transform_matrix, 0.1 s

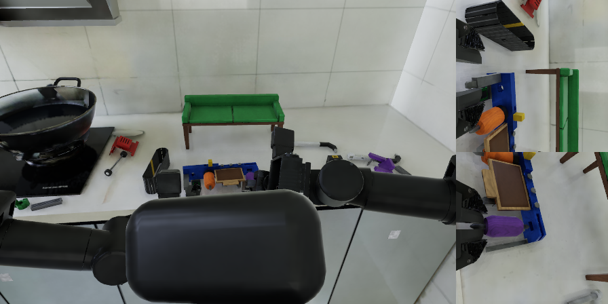R 535 -102 28, 70 15 -70, -5 -97 -25, 8. L 543 98 41, 96 -5 -26, -5 -100 0, 34. Camera -67 20 562, 83 -7 -55, -8 -100 0
right matrix: 0.713 -0.048 0.700 0.535 -0.211 -0.966 0.150 -0.102 0.669 -0.255 -0.698 0.028; gripper: 0.008
left matrix: 0.259 -0.053 0.965 0.543 -0.013 -0.999 -0.051 0.098 0.966 0.001 -0.259 0.041; gripper: 0.034

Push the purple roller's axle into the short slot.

right matrix: 0.707 -0.047 0.705 0.537 -0.214 -0.965 0.150 -0.102 0.674 -0.257 -0.693 0.031; gripper: 0.000
left matrix: 0.259 -0.053 0.965 0.543 -0.013 -0.999 -0.052 0.098 0.966 0.001 -0.259 0.042; gripper: 0.036
